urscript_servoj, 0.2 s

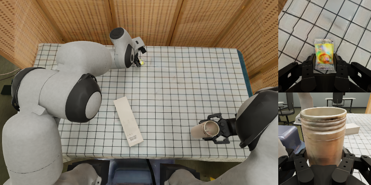R joints 6 22 -52 -141 41 77 138, 251 -316 148, -14 94 -30, 99 15 0, 63. L joints -10 44 -9 -99 -16 155 15, 679 15 26, 16 -27 -95, -87 -49 -1, 37. Camera 149 -17 863, 36 1 -93, 5 -100 1
servoj([0.1029, 0.3909, -0.9049, -2.4525, 0.7205, 1.3526, 2.4002]) # right
rq_move(66) # right
servoj([-0.1669, 0.7662, -0.1539, -1.7324, -0.2819, 2.7096, 0.2537]) # left
rq_move(144) # left

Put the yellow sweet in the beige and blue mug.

rq_move(186) # right
servoj([-0.2466, 0.6541, -0.0913, -1.7716, -0.2621, 2.5797, 0.1052]) # left
rq_move(255) # left
